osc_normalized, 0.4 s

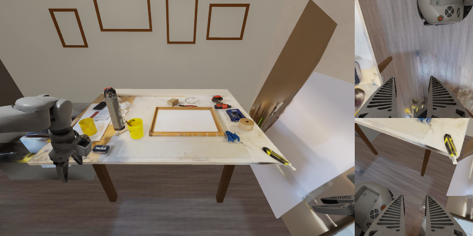R 328 -522 94, 42 22 -88, 44 -90 -1, 54. L 469 491 114, 2 22 -97, -99 10 1, 85. Base. Camera 55 26 661, 84 -1 -54, -1 -100 0

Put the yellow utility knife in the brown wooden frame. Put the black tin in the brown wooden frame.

[0.000, -0.001, 0.003, 0.000, 0.000, 0.000, 0.11, -0.004, -0.001, -0.001, -0.002, 0.003, 0.002, -0.41, 0.074, -0.011, -0.001]
